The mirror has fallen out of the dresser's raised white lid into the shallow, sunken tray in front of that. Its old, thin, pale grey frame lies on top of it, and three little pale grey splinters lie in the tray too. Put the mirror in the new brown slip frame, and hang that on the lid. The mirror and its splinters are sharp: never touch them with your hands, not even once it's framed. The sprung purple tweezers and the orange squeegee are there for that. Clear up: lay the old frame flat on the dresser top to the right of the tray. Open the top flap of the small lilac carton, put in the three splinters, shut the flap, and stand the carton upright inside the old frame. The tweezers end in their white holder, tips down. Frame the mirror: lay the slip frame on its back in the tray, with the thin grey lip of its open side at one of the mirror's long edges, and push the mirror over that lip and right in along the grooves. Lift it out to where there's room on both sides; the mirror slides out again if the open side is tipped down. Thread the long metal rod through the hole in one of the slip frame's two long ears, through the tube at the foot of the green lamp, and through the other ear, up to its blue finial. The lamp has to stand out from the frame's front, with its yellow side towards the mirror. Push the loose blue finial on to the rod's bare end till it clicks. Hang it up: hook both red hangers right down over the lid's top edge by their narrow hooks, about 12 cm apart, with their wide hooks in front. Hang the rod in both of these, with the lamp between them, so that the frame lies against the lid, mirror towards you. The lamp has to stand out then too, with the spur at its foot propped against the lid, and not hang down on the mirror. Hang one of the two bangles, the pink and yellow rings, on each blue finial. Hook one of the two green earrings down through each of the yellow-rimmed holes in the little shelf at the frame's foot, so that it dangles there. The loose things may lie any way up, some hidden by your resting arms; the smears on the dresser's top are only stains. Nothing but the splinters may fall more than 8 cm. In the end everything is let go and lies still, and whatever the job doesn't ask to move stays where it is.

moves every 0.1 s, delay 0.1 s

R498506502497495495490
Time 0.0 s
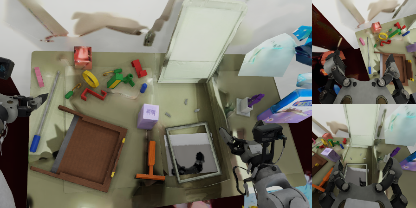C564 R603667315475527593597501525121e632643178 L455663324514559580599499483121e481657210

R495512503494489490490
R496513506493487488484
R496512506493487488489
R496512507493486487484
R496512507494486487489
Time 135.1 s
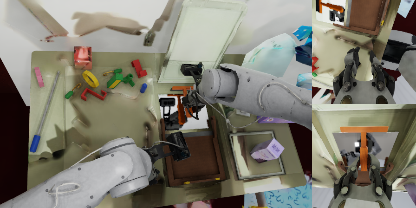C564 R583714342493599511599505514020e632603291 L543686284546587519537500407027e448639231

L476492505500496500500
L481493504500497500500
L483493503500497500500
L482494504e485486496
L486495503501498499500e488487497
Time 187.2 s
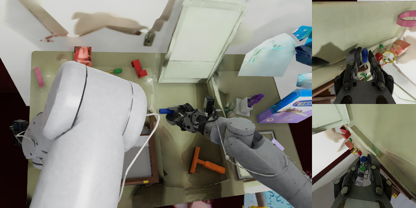C564 R563707333433555550511574434019e652647243 L478712320500586551489449585018e501582282

R496507497498502503490
R495506499
R493506499
R493506499
R493506499499500501490
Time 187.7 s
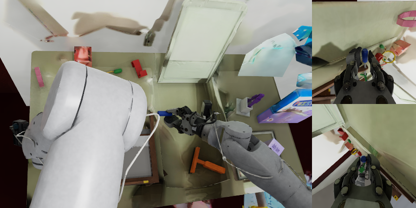C564 R561710332433554550508573432019e650650241 L478712320500586551489449585018e501582282

R494505499
R495503500
R497501500
R498499501
R498499501
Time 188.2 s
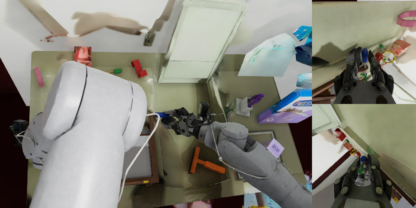C564 R560711332433554550507573432019e649651241 L478712320500586551489449585018e501582282

hold
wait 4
R498500499500499501490 L502499501
R496500498500498502490 L504499502500501500490
R495501498500497502490 L503499502
R494501499500497502490 L502499501
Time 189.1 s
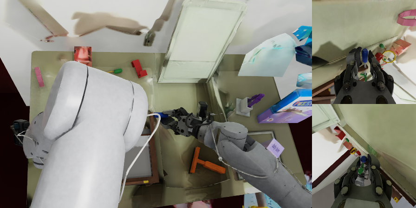C564 R558711331430553548508573432019e648651241 L479712320500586551489449585018e501582282

R496500500
hold
hold
hold
L507500501
R499499501 L514500501
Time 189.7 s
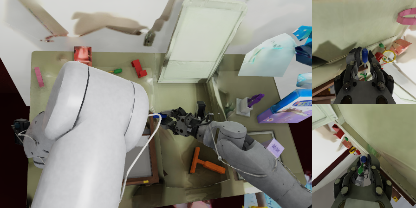C564 R557711331429552547508573432019e648651242 L480712320500586551490449585018e502582282

L519500501
L518500501
L515500502
L513500501e497497500
L512500501e495497501
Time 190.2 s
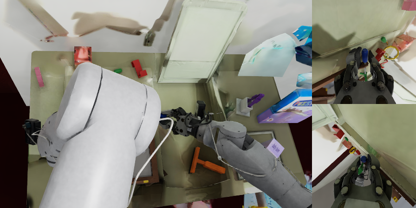C564 R557712331429552547508573432019e648651242 L486711321499586551490449585018e505581281

L511500501
L508500501
L508500501
L509500501
L511500502
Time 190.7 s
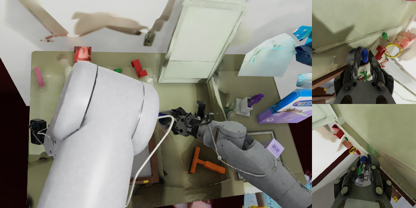C564 R557712331429552547508573432019e648651242 L489711321499586551490449585018e505580281

L509501501
L507501501e496500501
L506500501e496500501
L506500501
L506500500
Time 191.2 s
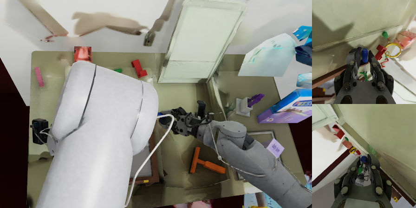C564 R557712331429552547508573432019e648651242 L490711321498586551490449585018e504580282

L506500500
L506500500
L506500501
L506500501
L506500500
L506500500
L506500501
L506500501
L506500500
L506500500
L503500500
L501500500
R500500499500500500515 L501500500500500499520
R500500499499500500515 L501501500500500499520
R500501500499500500513 L501501500500500500517
R504504501 L496500500
